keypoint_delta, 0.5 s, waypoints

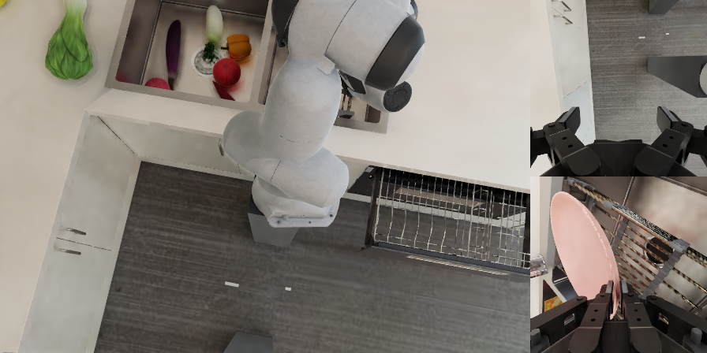R 195 1241 572, -25 79 57, 20 61 -76, 7. L -380 964 -183, 0 100 1, 98 1 -20, 85. Camera 1498, 0 98 22, 100 0 0

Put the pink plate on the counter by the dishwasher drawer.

R507494496500504494496496506
